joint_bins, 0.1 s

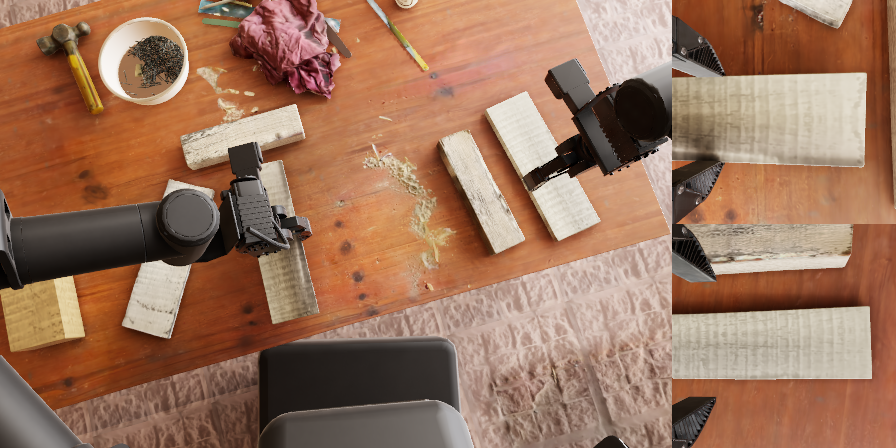R joints 65 -135 -39 -84 -116 57 -2, 452 -353 63, 0 -1 -100, 41 -91 0, 108. L joints 88 132 61 -120 162 0 65, 337 147 29, 0 0 -100, 25 -97 0, 84. Camera 207 0 945, 17 4 -98, 1 -100 -4

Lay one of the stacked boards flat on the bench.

128 128 128 128 128 128 128 255 129 129 128 129 127 127 127 100
